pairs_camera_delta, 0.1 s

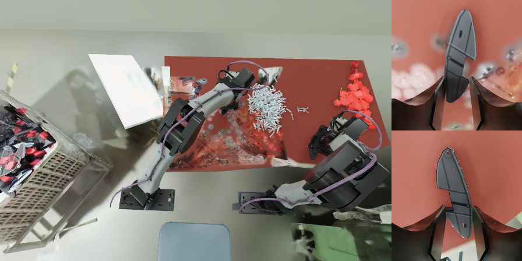R 504 71 866, 27 -2 96, 83 50 -23, 36. L 137 -111 934, 4 -9 99, 100 9 -3, 33. Camera 854, -1 -37 -93

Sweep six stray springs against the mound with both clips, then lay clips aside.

R: position x=+0 y=-5 z=+3 rotation rx=+2.1 ry=-1.2 rz=-0.7 grip=-36 | L: position x=-3 y=-4 z=-6 rotation rx=+2.1 ry=+0.1 rz=-0.6 grip=-33
